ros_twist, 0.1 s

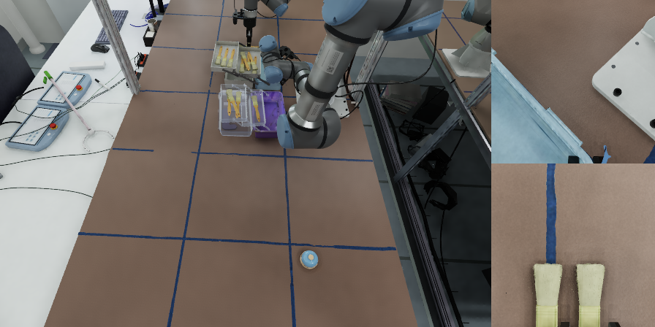R 387 -439 31, 0 0 -100, 0 -100 0, 38. L 208 -54 56, -32 -30 -90, -69 72 0, 16. Camera 380 1118 1009, 0 -56 -83, -100 -3 2

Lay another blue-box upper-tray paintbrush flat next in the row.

right_twist: {linear: {x: 0.036, y: 0.108, z: 0.246}, angular: {x: 0.00, y: 0.00, z: 1.00}}
right_gripper: {position: 0.028}
left_twist: {linear: {x: 0.000, y: 0.000, z: 0.000}, angular: {x: 0.00, y: 0.00, z: 0.00}}
left_gripper: {position: 0.000}
